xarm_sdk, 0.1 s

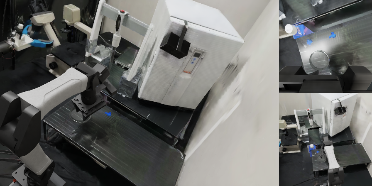R 242 35 59, 30 6 -95, -22 -97 -13, 47. Camera -181 -294 699, 73 22 -64, 49 -82 28
arm.set_servo_cartesian([242.1, 35.2, 58.6, -172.3, -16.0, -15.0])
arm.set_gripper_position(536)

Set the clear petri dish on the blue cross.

arm.set_servo_cartesian([250.7, 49.8, 52.3, -179.1, -18.1, 4.7])
arm.set_gripper_position(548)
